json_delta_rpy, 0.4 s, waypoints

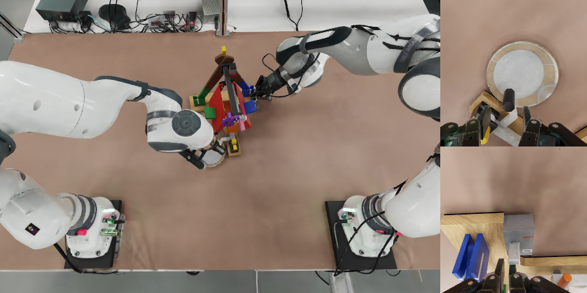R 514 -125 73, -9 64 -77, -99 -16 -1, 7. L 260 53 115, 19 -17 -97, 59 81 -2, 42. Camera -53 19 934, 35 1 -94, 0 -100 -1

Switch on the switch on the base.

{"right": {"position": {"x": -1.3, "y": -8.9, "z": 12.6}, "rotation": {"roll": 0.1, "pitch": 0.2, "yaw": 0.2}}, "left": {"position": {"x": 0.0, "y": 0.2, "z": 0.0}, "grip": 0.50}}
